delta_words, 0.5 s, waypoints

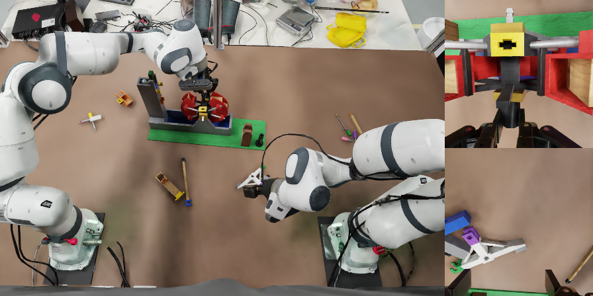R 144 987 330, -37 85 38, -89 -21 -40, 87. L -51 939 724, 17 99 -2, -98 17 9, 23. Camera 1092, 2 90 45, 100 -2 0

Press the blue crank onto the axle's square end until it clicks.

R right 77 down 13 near 11 tipaway 5 ccw 14 tipright 6 close 1 L right 1 down 5 near 17 tipnear 1 tipleft 1 close 23
